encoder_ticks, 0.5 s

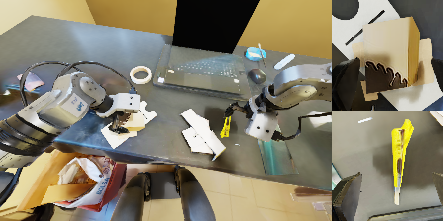R joints -66 -61 69 43 -30 -62 51, 271 -263 61, -5 0 -100, 44 90 -2, 79. L joints -49 43 -42 11 13 32 -76, 292 111 35, -3 -33 -94, -100 -2 4, 80. Camera 153 3 381, 45 -6 -89, -4 -100 5
1298,1349,2831,2532,1706,1346,2631,79,1488,2537,1575,2172,2201,2416,1188,80

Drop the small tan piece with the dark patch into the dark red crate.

1282,1349,2825,2549,1708,1339,2629,79,1477,2518,1576,2202,2199,2409,1202,80
